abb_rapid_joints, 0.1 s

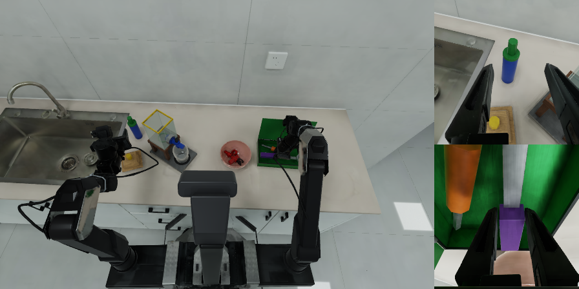R joints -2 131 -106 54 15 93, 426 -301 40, 4 26 -96, -100 8 -2, 22. L joints 1 83 -33 -44 9 -8, 400 367 259, 95 18 -26, 21 -97 8, 49. Camera -95 -14 981, 52 -1 -85, 0 -100 1
T_ROB_R: MoveAbsJ [-1.9,130.8,-106.5,53.6,14.6,93.3], vmax, fine, tool0;
T_ROB_R: g_MoveTo 21.8;
T_ROB_L: MoveAbsJ [0.9,82.8,-33.1,-44.1,8.7,-8.3], vmax, fine, tool0;
T_ROB_L: g_MoveTo 48.9;

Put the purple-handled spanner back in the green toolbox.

T_ROB_R: MoveAbsJ [-1.9,131.9,-104.0,51.0,14.5,93.1], vmax, fine, tool0;
T_ROB_R: g_MoveTo 0.0;
T_ROB_L: MoveAbsJ [0.4,91.6,-36.1,-49.1,11.0,-7.3], vmax, fine, tool0;
T_ROB_L: g_MoveTo 50.3;
